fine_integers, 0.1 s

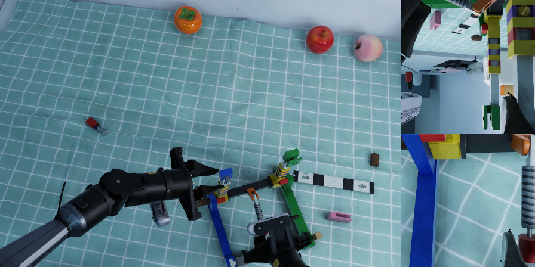R 210 -108 76, 59 27 -77, 42 -91 0, 29. L 268 18 200, 38 -78 -50, 90 43 2, 28. Camera -5 3 1022, 41 6 -91, 15 -99 0
20990,-10806,7590,-27579,-6042,-10064,2862,26818,1794,19954,11737,18210,-6459,2753

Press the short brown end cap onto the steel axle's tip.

21596,-12009,10857,-27897,-5745,-10654,3560,26550,4010,17000,12184,19271,-6783,2798
